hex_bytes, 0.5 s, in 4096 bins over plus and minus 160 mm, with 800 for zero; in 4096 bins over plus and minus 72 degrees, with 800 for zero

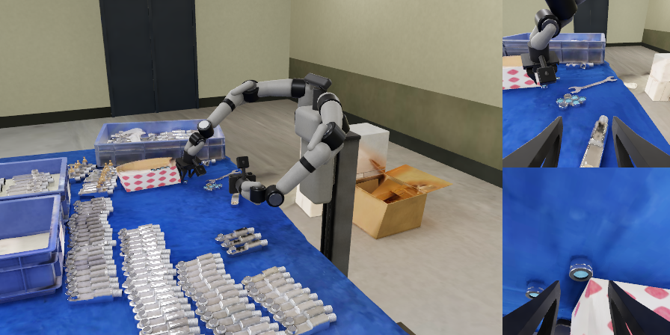R -297 747 1929, -22 95 23, -73 -1 -68, 42. L -57 640 1656, -28 0 96, 96 0 28, 44. Camera 787, 0 34 94, 100 0 0

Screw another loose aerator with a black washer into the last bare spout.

7F58038DA80080080088680080080080080080080C
